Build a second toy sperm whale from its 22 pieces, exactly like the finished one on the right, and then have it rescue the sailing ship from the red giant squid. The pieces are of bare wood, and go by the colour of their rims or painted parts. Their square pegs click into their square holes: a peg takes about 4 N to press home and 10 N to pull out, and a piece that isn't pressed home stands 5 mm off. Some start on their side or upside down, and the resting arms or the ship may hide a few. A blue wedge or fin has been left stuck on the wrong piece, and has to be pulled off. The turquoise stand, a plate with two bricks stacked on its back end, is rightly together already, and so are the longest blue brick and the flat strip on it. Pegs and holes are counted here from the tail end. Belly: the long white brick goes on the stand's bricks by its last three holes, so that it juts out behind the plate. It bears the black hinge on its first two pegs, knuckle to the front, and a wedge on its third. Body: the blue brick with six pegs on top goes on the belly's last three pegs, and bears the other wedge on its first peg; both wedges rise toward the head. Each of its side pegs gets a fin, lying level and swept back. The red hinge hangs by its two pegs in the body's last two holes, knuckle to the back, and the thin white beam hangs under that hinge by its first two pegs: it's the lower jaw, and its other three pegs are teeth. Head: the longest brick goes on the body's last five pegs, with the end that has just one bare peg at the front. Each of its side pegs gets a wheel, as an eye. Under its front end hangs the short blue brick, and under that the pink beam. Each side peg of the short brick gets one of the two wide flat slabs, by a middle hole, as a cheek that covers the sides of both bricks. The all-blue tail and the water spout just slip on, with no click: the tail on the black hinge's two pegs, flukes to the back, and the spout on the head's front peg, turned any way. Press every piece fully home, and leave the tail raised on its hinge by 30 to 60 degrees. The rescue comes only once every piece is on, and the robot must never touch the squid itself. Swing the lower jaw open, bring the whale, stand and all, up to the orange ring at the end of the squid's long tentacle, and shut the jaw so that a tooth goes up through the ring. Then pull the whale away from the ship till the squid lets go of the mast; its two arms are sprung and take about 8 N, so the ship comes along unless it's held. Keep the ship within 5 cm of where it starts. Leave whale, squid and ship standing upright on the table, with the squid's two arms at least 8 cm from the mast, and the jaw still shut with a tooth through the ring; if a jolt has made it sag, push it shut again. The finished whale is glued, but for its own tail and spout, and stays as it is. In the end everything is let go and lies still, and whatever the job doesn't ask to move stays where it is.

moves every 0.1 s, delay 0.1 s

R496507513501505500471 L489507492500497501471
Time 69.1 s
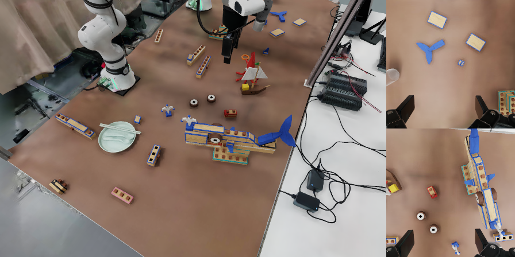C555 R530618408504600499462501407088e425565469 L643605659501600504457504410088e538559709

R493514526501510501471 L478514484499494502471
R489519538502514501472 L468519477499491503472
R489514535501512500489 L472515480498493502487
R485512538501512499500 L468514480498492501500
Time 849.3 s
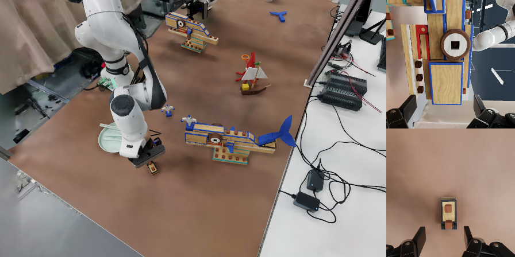C555 R448704351503600500416502446060e417572446 L474688620433501426500400499084e553573686

R497498501500500504500
R499498501
hold
hold
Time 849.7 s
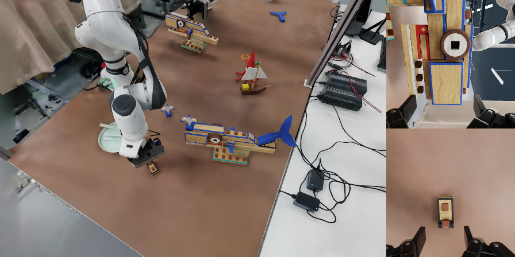C555 R447704352500600500416500446060e417572446 L474688620433501426500400499084e553573686

hold
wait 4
R503514496
R506526493
R507535490
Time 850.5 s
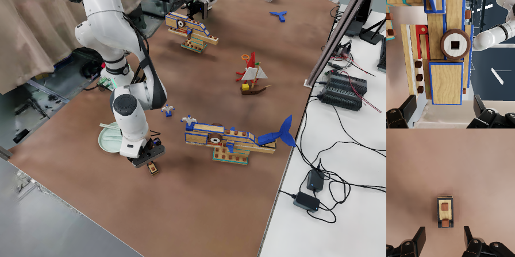C555 R447705352499600500416499446059e418573445 L474688620433501426500400499084e553573686

R508541489
R508541489
R508535490
R508529491500501497500
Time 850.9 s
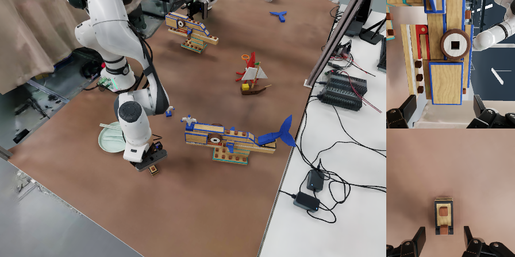C555 R447714351496600501416497445059e421577442 L474688620433501426500400499084e553573686

R508524491500501496500
R507521492499501496500
R507520492499501496500
R506520493499501496500
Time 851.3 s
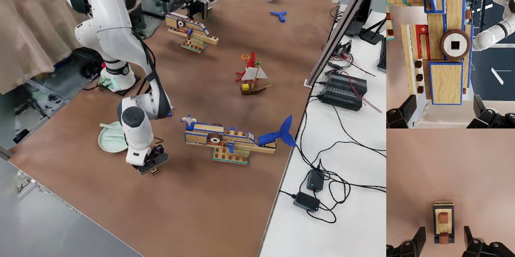C555 R448717351496600500416497446059e422579441 L474688620433501426500400499084e553573686

R506521493499501496500
R505519493499501496500
R505518493500500496500
R505516493500500496500
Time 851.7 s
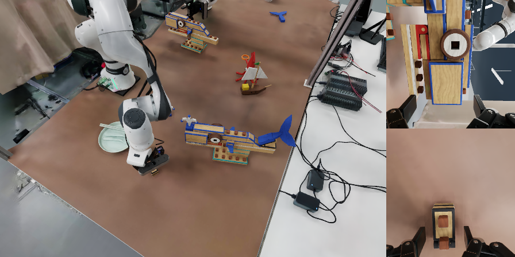C555 R448719351496600500416497446059e423580440 L474688620433501426500400499084e553573686

R506514493500500496500
R506513493500500496500
R506512493499500496500
R505512494500500496500
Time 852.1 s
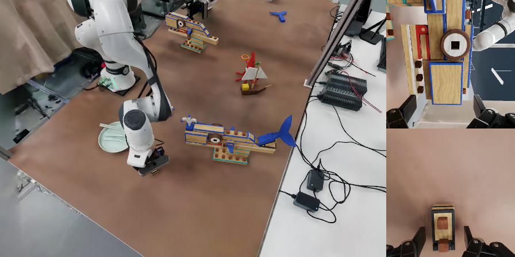C555 R448720350497600500416497446059e423581439 L474688620433501426500400499084e553573686

R505512494500500496500
R503511494500500497500
R502508495
R502504497
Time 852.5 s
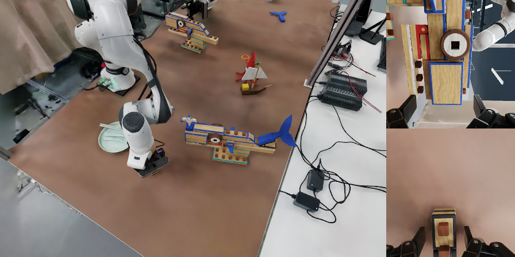C555 R449723349499600501416500446059e423582437 L474688620433501426500400499084e553573686

R502500499
R502498501
R501497501
R499497502
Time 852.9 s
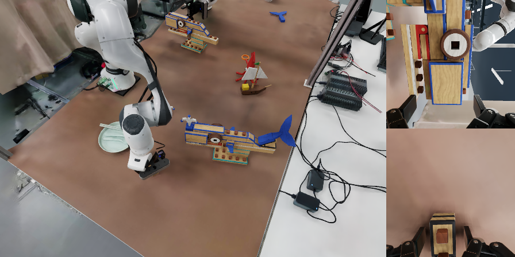C555 R449723348500600500416500446059e423583437 L474688620433501426500400499084e553573686

R499498502
R499498502
R499498502
R499498502
R499498502
R499498502
R499498502
R499498502
R499498502
R499498502
R499498502
R499498503
R499499503
R498500503
R498500503
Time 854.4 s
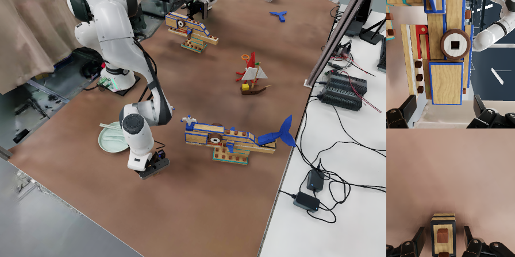C555 R449723349500600500416500446059e423583437 L474688620433501426500400499084e553573686

R499500502
hold
hold
hold
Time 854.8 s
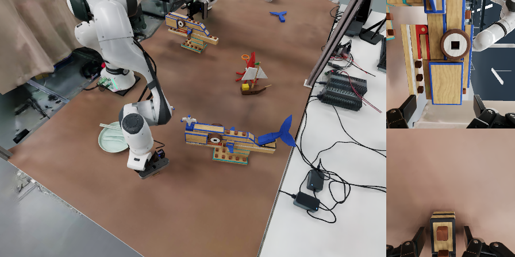C555 R449723349500600500416500446059e423582437 L474688620433501426500400499084e553573686

R500500500500500500460
R500500500500500500460
R500500500500500500460
R500500500500500500460
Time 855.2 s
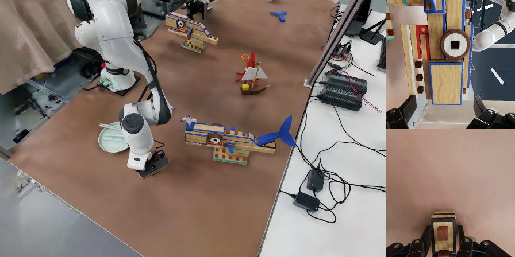C555 R449723349500600500416500446032e423582437 L474688620433501426500400499084e553573686

R500500500500500500468
R500500500500500500468
R500500500500500500468
hold
